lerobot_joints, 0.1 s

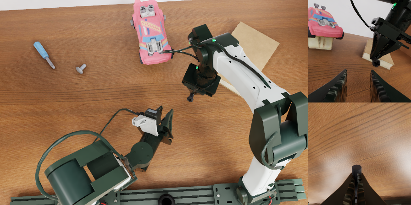R joints 18 110 86 -67 -11 45, 324 -106 108, -6 16 -98, -46 -88 -12, 10. L joints -58 103 11 84 -29 -23, 255 -10 128, 87 -49 -9, -43 -84 33, 35. Camera 16 28 886, 33 -1 -94, -5 -100 -1
{"right_j1.pos": 17.9, "right_j2.pos": 109.6, "right_j3.pos": 85.5, "right_j4.pos": -67.1, "right_j5.pos": -10.7, "right_j6.pos": 45.3, "right_grip.pos": 11, "left_j1.pos": -58.4, "left_j2.pos": 102.7, "left_j3.pos": 11.4, "left_j4.pos": 84.4, "left_j5.pos": -28.6, "left_j6.pos": -22.9, "left_grip.pos": 38}

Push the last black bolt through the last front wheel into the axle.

{"right_j1.pos": 21.2, "right_j2.pos": 109.3, "right_j3.pos": 88.8, "right_j4.pos": -67.3, "right_j5.pos": -12.2, "right_j6.pos": 52.8, "right_grip.pos": 3, "left_j1.pos": -58.4, "left_j2.pos": 102.7, "left_j3.pos": 11.4, "left_j4.pos": 84.4, "left_j5.pos": -28.6, "left_j6.pos": -22.9, "left_grip.pos": 39}
